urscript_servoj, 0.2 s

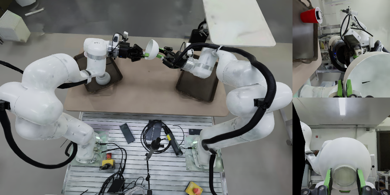R joints 12 -4 3 -142 117 80 -139, 421 -43 363, 0 90 43, 100 0 0, 42. L joints -24 -16 2 -136 -91 114 30, 420 26 333, 0 -98 -18, 0 -18 98, 5. Camera -208 14 1062, 44 0 -90, 4 -100 2
servoj([0.2019, -0.0621, 0.0564, -2.4818, 2.0498, 1.4004, -2.4250]) # right
rq_move(130) # right
servoj([-0.4116, -0.2723, 0.0360, -2.3753, -1.5872, 1.9945, 0.5235]) # left
rq_move(242) # left

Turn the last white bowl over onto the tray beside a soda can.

servoj([0.2020, -0.0749, 0.0572, -2.4841, 2.0429, 1.4165, -2.4177]) # right
rq_move(251) # right
rq_move(255) # left
